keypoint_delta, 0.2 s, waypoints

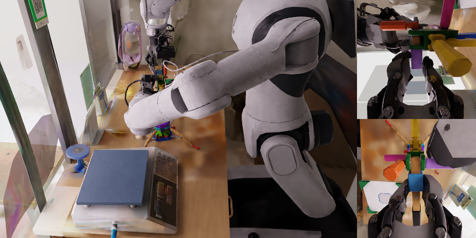R -77 552 1082, 4 95 -31, -98 -3 -21, 24. L -107 547 1026, 4 1 100, -2 100 -1, 19. Camera 825, 0 58 82, 100 0 0

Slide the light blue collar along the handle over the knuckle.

R501500498484499494516500501 L500500500500488500500512500
